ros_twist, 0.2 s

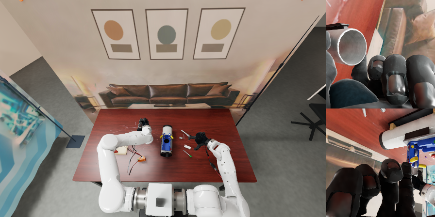R 412 -246 244, -15 41 -90, -94 -35 0, 73, tips -77 -109 163, -51 -199 171, -30 -151 102, -14 -149 95, -3 -130 70. L 602 232 196, 15 62 -77, 99 -3 17, 45, tips -35 128 204, -17 174 194, -1 133 118, 2 131 100, 14 126 83. Camera -71 -30 1282, 63 4 -77, 4 -100 -2

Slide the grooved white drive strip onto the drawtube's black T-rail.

right_twist: {linear: {x: 0.000, y: 0.000, z: 0.000}, angular: {x: 0.00, y: 0.00, z: 0.00}}
right_gripper: {position: 0.075}
right_thumb: {thumb_x: 0.000, thumb_y: 0.000, thumb_z: 0.000}
right_index: {index_x: 0.000, index_y: 0.000, index_z: 0.000}
right_middle: {middle_x: 0.000, middle_y: 0.000, middle_z: 0.000}
right_ring: {ring_x: 0.000, ring_y: 0.000, ring_z: 0.000}
right_little: {little_x: 0.000, little_y: 0.000, little_z: 0.000}
left_twist: {linear: {x: -0.037, y: -0.045, z: 0.103}, angular: {x: -0.04, y: -0.30, z: -0.61}}
left_gripper: {position: 0.037}
left_thumb: {thumb_x: 0.000, thumb_y: 0.000, thumb_z: 0.000}
left_index: {index_x: 0.000, index_y: 0.000, index_z: 0.000}
left_middle: {middle_x: 0.000, middle_y: 0.000, middle_z: 0.000}
left_ring: {ring_x: 0.000, ring_y: 0.000, ring_z: 0.000}
left_little: {little_x: 0.000, little_y: 0.000, little_z: 0.000}
